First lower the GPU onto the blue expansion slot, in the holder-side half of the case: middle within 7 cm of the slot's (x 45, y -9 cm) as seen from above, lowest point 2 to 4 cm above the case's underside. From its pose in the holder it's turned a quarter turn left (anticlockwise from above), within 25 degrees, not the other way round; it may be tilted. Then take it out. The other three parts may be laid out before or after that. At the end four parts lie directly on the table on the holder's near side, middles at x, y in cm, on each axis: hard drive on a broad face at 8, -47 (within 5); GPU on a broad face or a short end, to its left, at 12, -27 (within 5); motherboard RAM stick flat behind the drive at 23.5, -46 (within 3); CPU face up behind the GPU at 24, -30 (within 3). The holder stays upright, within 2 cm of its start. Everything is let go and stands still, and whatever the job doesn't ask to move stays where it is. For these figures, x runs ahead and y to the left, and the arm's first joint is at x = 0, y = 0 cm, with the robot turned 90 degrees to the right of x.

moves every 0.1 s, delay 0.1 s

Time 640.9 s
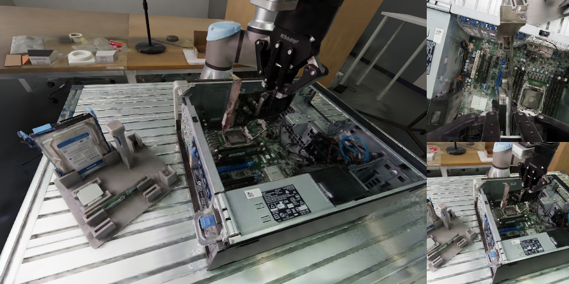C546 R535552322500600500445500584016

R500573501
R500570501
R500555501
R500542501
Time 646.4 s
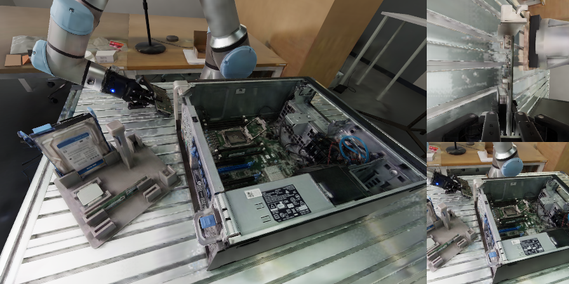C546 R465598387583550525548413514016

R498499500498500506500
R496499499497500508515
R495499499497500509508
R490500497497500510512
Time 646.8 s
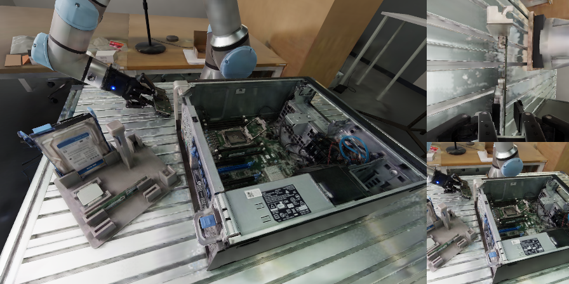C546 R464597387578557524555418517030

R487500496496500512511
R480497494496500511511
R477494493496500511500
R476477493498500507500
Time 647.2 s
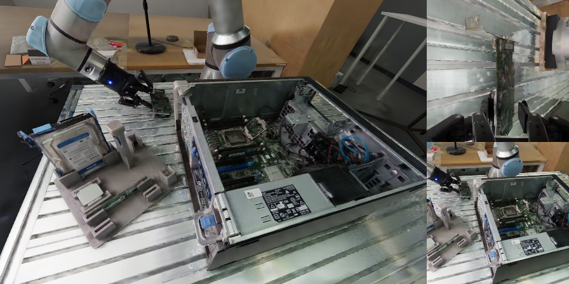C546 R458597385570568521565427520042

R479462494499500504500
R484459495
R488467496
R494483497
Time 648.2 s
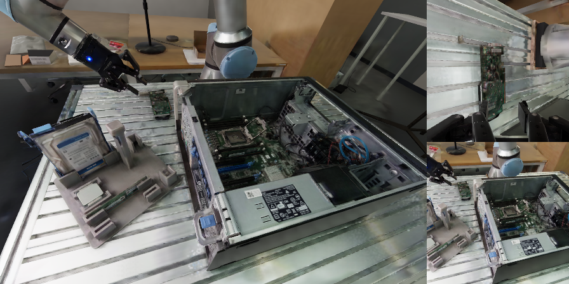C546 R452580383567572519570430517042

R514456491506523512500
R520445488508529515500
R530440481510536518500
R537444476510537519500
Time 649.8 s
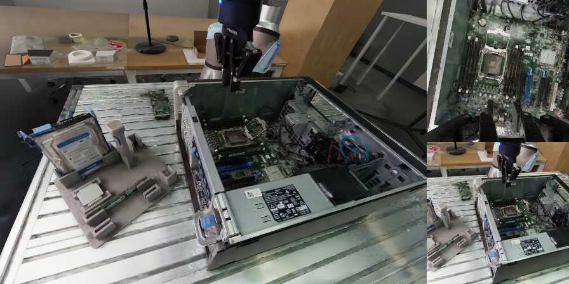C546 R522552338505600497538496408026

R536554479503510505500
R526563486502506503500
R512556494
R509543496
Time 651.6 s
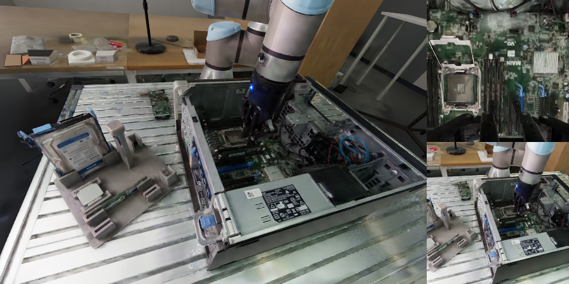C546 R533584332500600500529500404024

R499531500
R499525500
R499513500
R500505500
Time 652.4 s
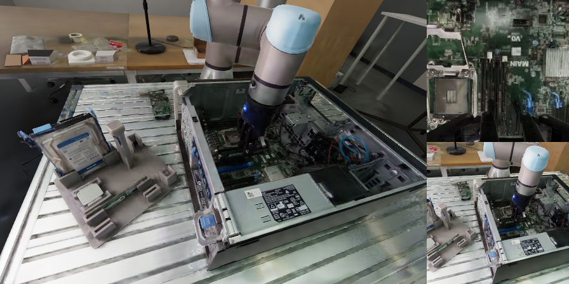C546 R533594332500600500529500404015

R499501499500500500477
R500500499500500500492
hold
hold
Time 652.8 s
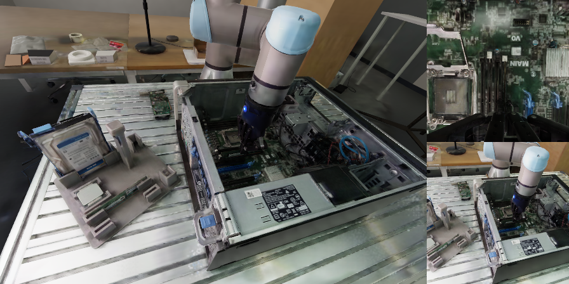C546 R533594332500600500529500404002

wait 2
R500494500
R500488500
R500478500
R500473500
R500459500
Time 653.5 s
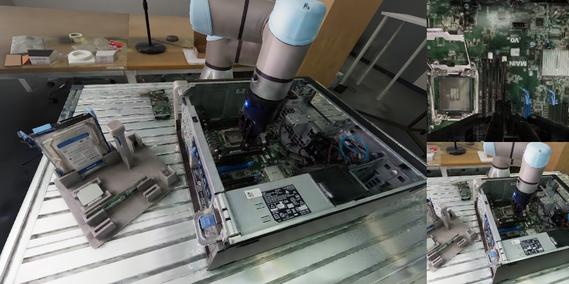C546 R533588332500600501529501404002

R500450500
R500450499
R500459499
R500478500
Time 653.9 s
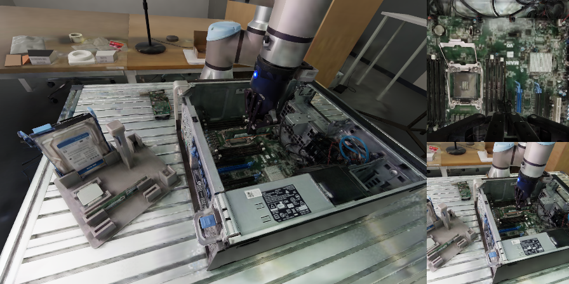C546 R533570332500600501529500404002

R500490500
hold
hold
R500487501
R500475501
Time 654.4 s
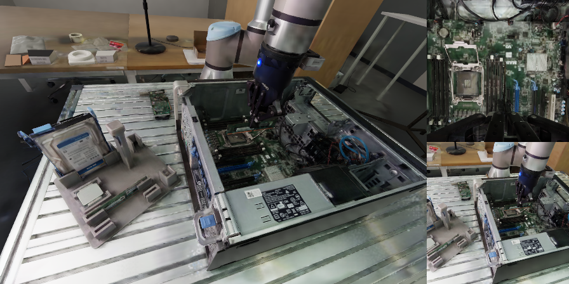C546 R533568332500600501529501404002

R492453502498500500498
R483443504497500499498
R462447509494500498498
R447460513492500498498
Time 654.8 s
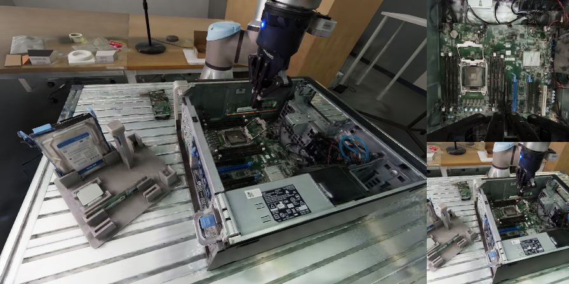C546 R528550333501600497529497404002

R433481517490500497498
R430492518490500497498
R428502519490500497498
R429501518490500497498
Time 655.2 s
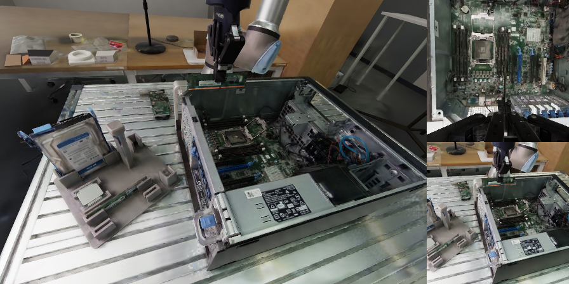C546 R502545339504599485529484406002

R429501518490500497498
R428501518490500497498
R429503519490500497498
R429505518490500496498
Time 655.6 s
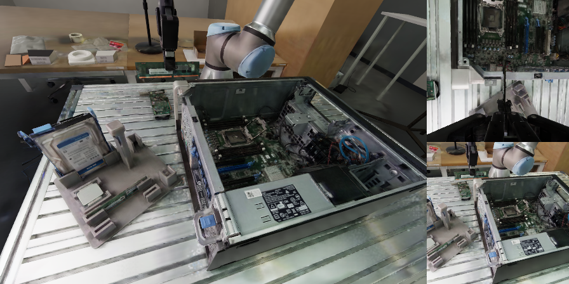C546 R476545346508596472528471408002

R430513514489500496498
R430520511488500496498
R436533504488500497498
R441543500488500496498
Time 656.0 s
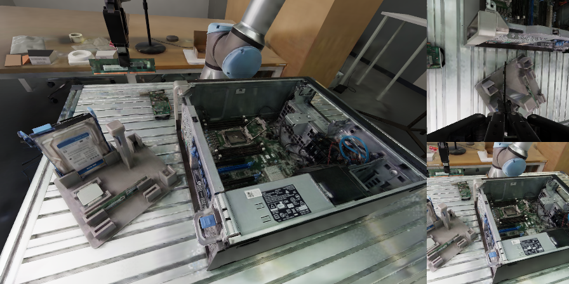C546 R450552350512590459526457414002

R451554493489500496498
R456559491489500496498
R463563488490500497498
R463563487490500497498
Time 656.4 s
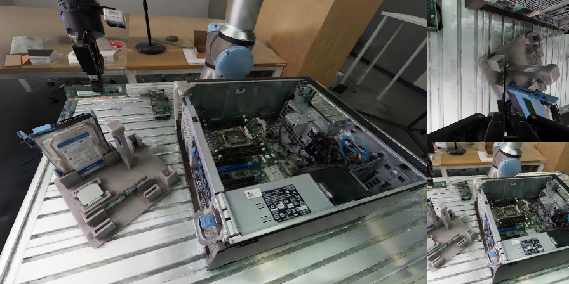C546 R433572347516583447524444421002

R469562488491500497498
R473560490492500497498
R484547495495500498498
R493535498
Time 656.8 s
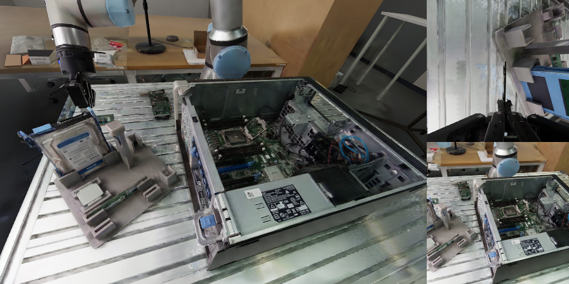C546 R423594343519577439522436427002

R499521500
R501517500
R501509500
R501505500
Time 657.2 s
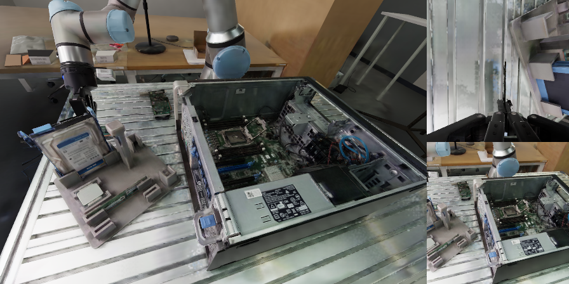C546 R423600343519577439522436427002

hold
hold
hold
R500498503500500500516
R499496506500500500516
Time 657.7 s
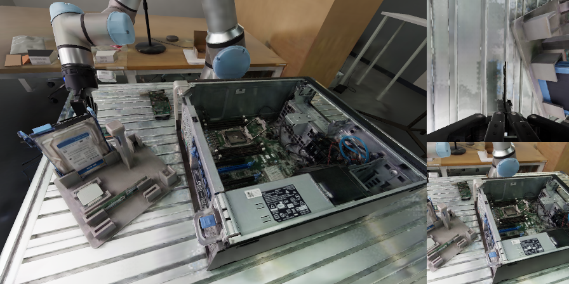C546 R423600343519577439522436427002

R498493509500500500533
R497492510500500500521
R496481514500500500522
R494471518500500500510
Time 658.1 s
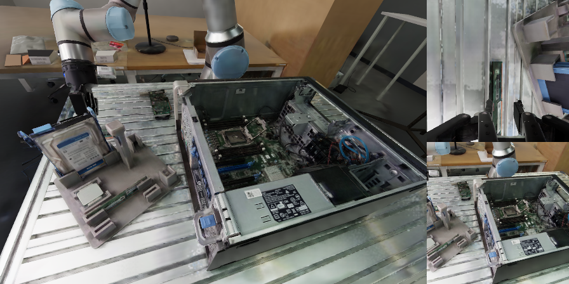C546 R422597347519576438522435427035

R493464518500500501505
R494467517
R496479510
R498491505
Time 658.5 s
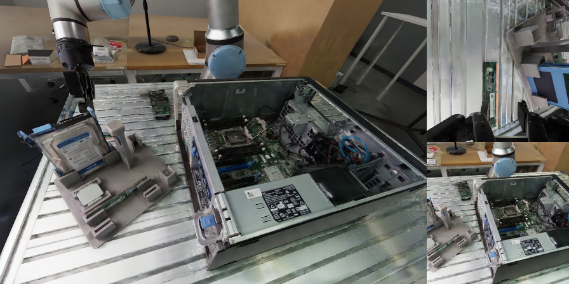C546 R420586353519576438522436427040

R499499500
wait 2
R500494499501492503500
R501489498502484507500
R502480496504470513500
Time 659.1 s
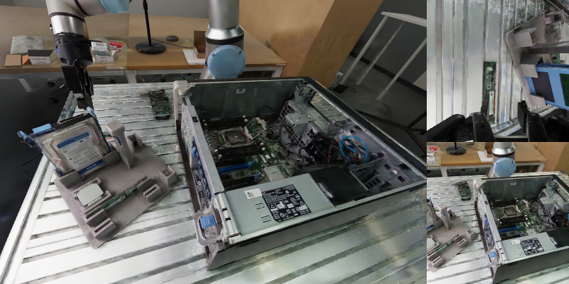C546 R420584353521578441531437428040

R503475495504462516500
R503469494505453519505
R504467494505451520505
R503466494506449522507
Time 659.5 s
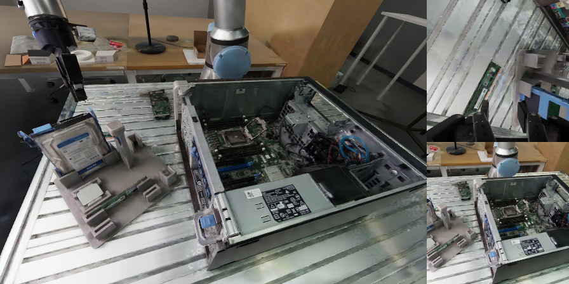C546 R421574351530587460576453455045

R503467494505449521500
R503469492504449520505
R504470490504448519500
R505473488503448518500
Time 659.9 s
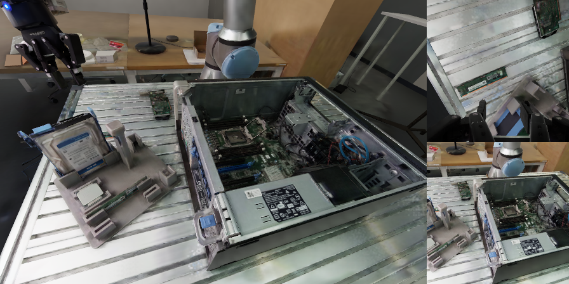C546 R423563348524596484597477511050

R506475486502447517500
R507480483500447514500
R507482480500447513500
R508486477499446511500
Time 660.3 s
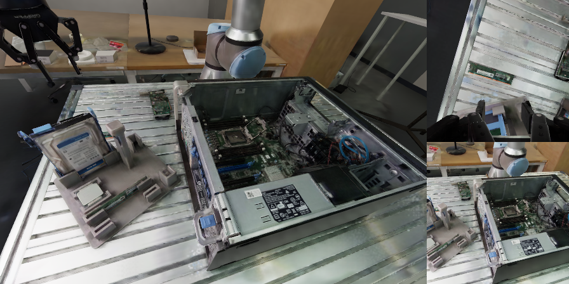C546 R425556343511599498571494570050

R509487475499446510500
R511492472499445507500
R512494470499446506500
R513500467499445503500
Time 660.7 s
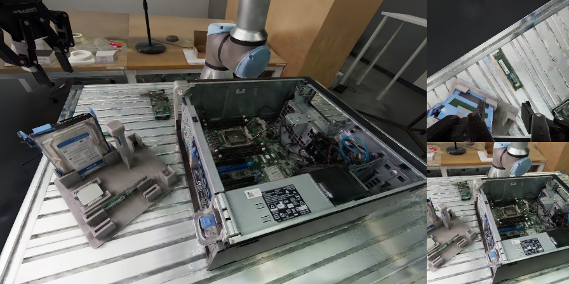C546 R429552333501600500510499600050

R514503465499445501500
R514505465500447500500
R514504466500450500500
R510503474500461500500
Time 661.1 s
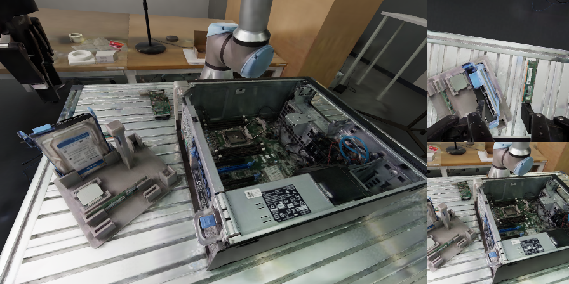C546 R434553321500600500446500584050

R508503480500470500500
R504502491500485500500
R502501495500493500500
hold
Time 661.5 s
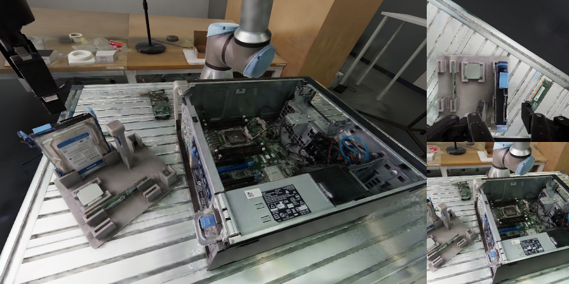C546 R436554316500600500426500567050

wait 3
R500510500
R500519500
R500532500
R500538500
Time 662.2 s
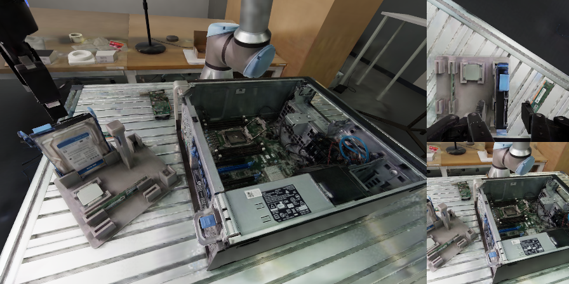C546 R435559316500600500425500567050

R501535500
R501529501
R501522501
R501521501
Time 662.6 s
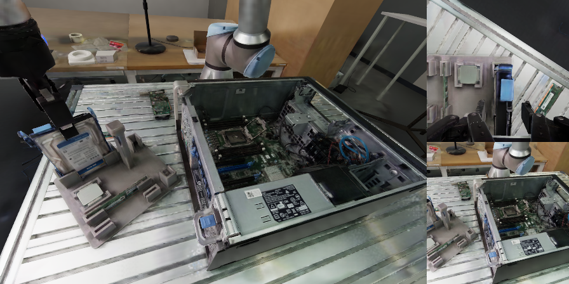C546 R435570316500600500425500567050

R501513501
R501507501
hold
hold
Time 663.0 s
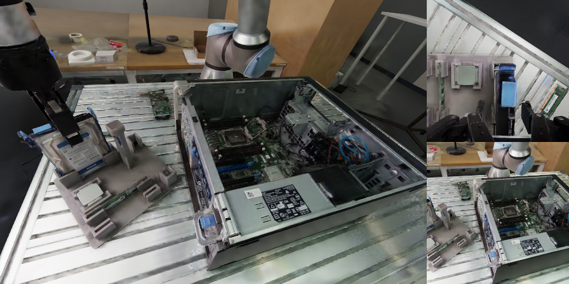C546 R435573316500600500425500567050

hold
R500501501500500500460
R500501500500500500460
R500501500500500500460
R500501500500500500467
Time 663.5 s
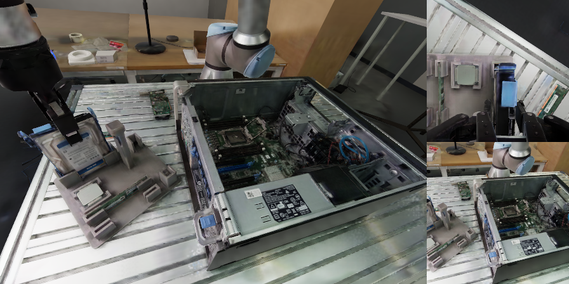C546 R435574316500600500425500567025

R500501500500500500475
R500501500500500500475
R500494500500500500475
R500487500
R500479500
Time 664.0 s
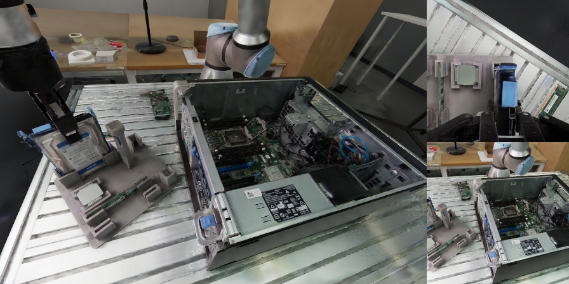C546 R436573316501600500425500567025

R499475499
R499473499
R499472499
R499472499
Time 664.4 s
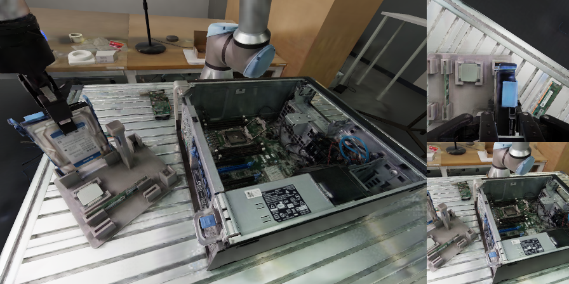C546 R436565316500600500425500567025

R499473499
R499482499
R499490499
R500496499
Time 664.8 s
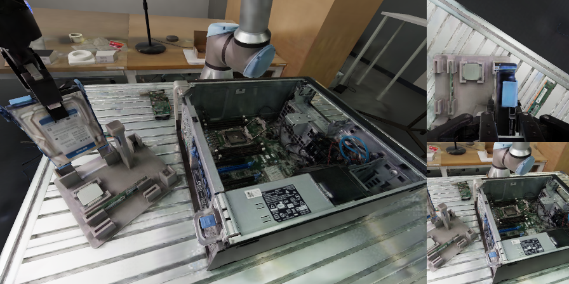C546 R435559316500600500425500567025

R500496499
R500497499
hold
hold
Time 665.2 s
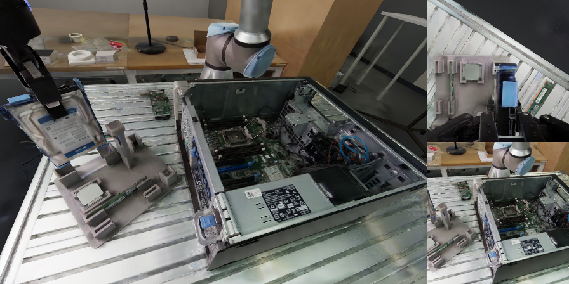C546 R435558316500600500425500567025

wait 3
R491498508501502500490
R483496517502503500490
R473497532508514503490
R472499540514524505490
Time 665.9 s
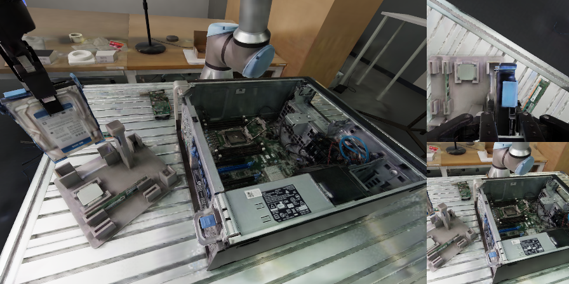C546 R431557321499600503429498570025

R474504542519534506490
R479508539520535505490
R483511536521535504490
R483511536521535503490
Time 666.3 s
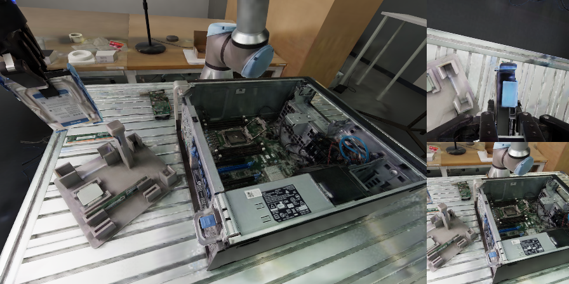C546 R423558335499596528465473590025

R483513536522536501490
R484515537522536499490
R484517537522535497490
R484518537522535496490
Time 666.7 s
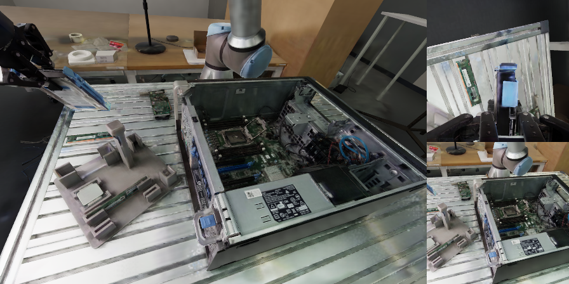C546 R416563350521583552510446583025

R484520536522535493490
R485522535521535492490
R486524534520534489490
R486525534520534488490
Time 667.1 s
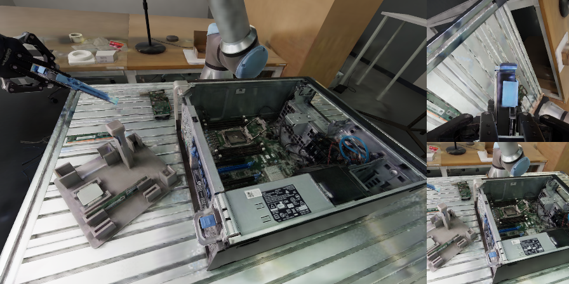C546 R412569361548567556533427560025

R486527533519534485490
R486528533518534484490
R487531531517533484490
R488532530517532484490
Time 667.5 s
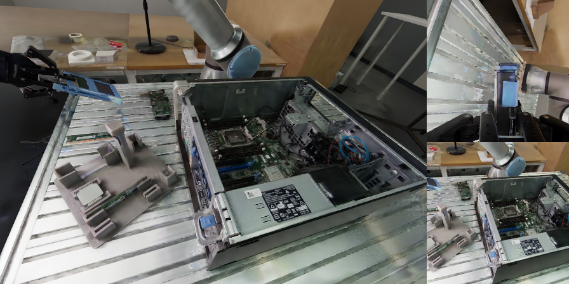C546 R406579373580543541535410525025

R492531519511521489490
R496527510506512494490
R500521503501503498490
R500518503
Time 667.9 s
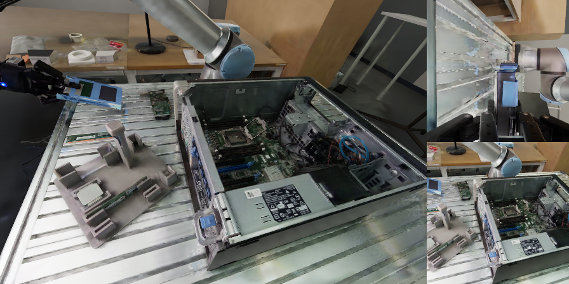C546 R404588377591531528530405509025

R501511501
R501506501
R501502501
R501502501
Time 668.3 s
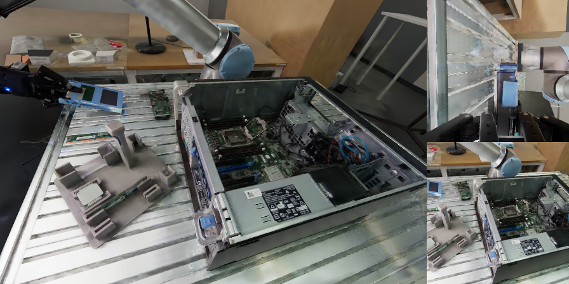C546 R404591377591531528530405509025

R501502501
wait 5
R502502500499500504490
R502504501498500507490
R502504501497500511514
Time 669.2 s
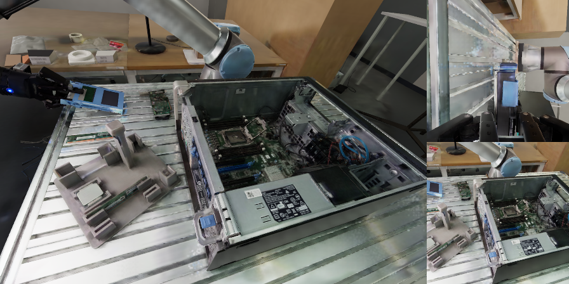C546 R405592378590534527532406510025

R500503500497500511509
R500504500496500512527
R500504500496500512522
R498504499495500515530
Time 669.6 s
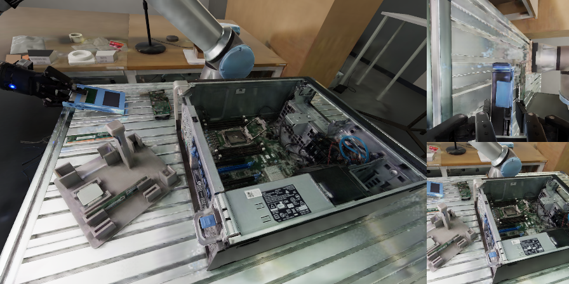C546 R405594378584547525545412514048

R496504498495500516518
R489504496495500518513
R483503495495500518500
R475501492495500516500
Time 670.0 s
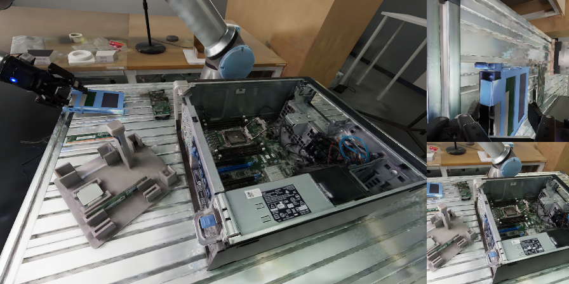C546 R402596377573565522562424519065

R470498491496500513500
R474476492498500508500
R481455494499500505500
R490448496
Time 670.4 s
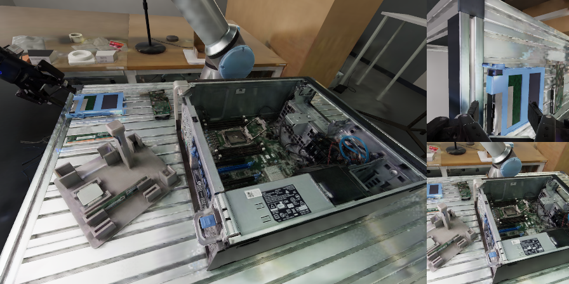C546 R394590375565573520570432521065

R492457496
R496476497
R497488498
R499498499
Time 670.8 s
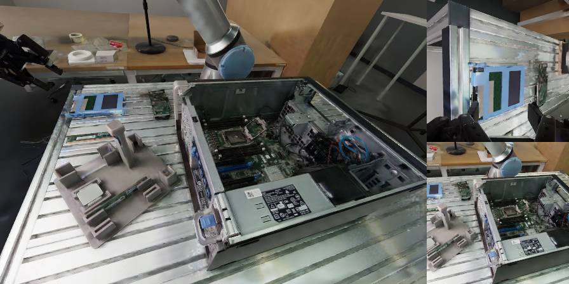C546 R392579374564574520571433521065

R499498499
R499498499
R499498499
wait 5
R504499489498498502500
R508498478497496505500
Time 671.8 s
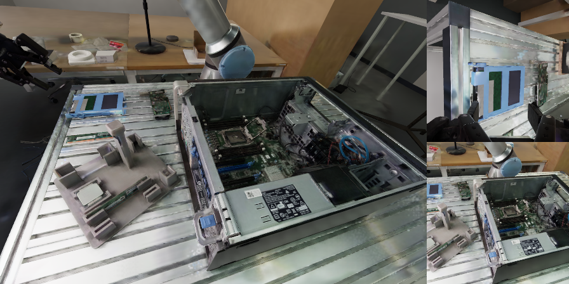C546 R392579373563575520571434522065

R516496460494492510500
R520494450492490512500
R524493440491488514500
R524493438491488514500
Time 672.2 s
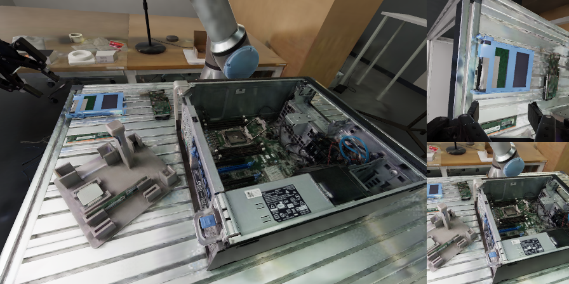C546 R398577356550585519577447536065

R525494436491488515500
R525493437490488515500
R528496438491488515500
R532497440491488514500
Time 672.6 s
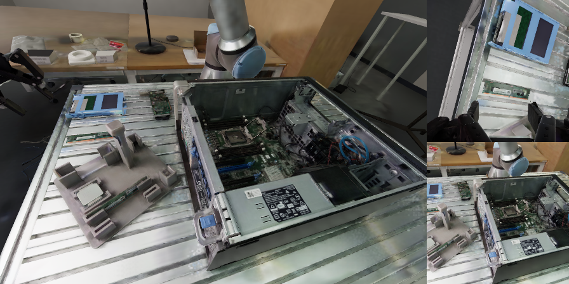C546 R407574333529595514578468553065

R538502443492489513500
R542505446492490512500
R547511452493492511500
R550513455494492510500
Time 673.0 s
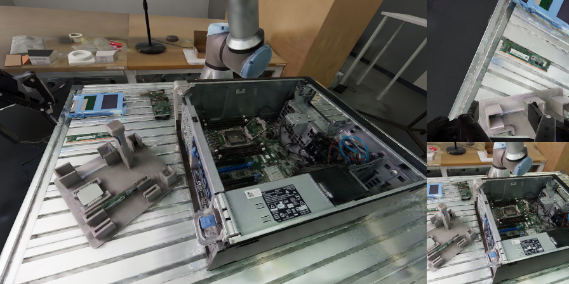C546 R422576313512599507574486566065

R551516461495493509500
R550516464496494508500
R541514474497496506500
R531511480498497504500
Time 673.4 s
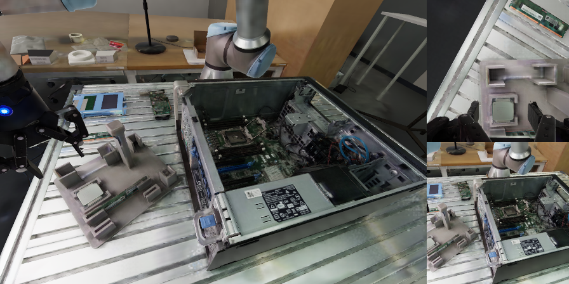C546 R440581299502600501569498572065

R515506491
R506504497
R501503502
R500503502
